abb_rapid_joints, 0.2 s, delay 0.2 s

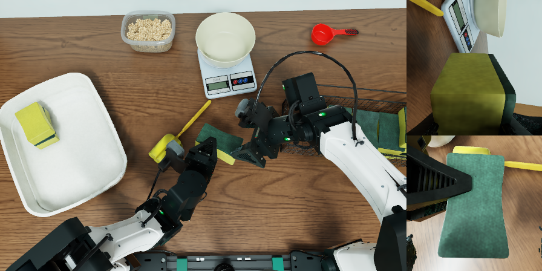R joints 19 88 58 -35 -44 -36, 283 -35 163, 7 76 -65, 91 -32 -28, 90. L joints -49 78 14 43 -26 -96, 279 40 126, 88 -34 -34, 28 -19 94, 28. Camera 17 26 915, 34 3 -94, -1 -100 -4
T_ROB_R: MoveAbsJ [19.1,88.4,58.1,-35.4,-44.2,-35.8], vmax, fine, tool0;
T_ROB_R: g_MoveTo 90.2;
T_ROB_L: MoveAbsJ [-49.5,78.5,14.5,43.1,-25.6,-95.6], vmax, fine, tool0;
T_ROB_L: g_MoveTo 28.0;

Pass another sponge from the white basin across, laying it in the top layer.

T_ROB_R: MoveAbsJ [23.5,91.5,52.9,-26.9,-40.8,-27.0], vmax, fine, tool0;
T_ROB_R: g_MoveTo 85.1;
T_ROB_L: MoveAbsJ [-49.5,78.1,14.5,43.0,-25.6,-95.5], vmax, fine, tool0;
T_ROB_L: g_MoveTo 24.9;
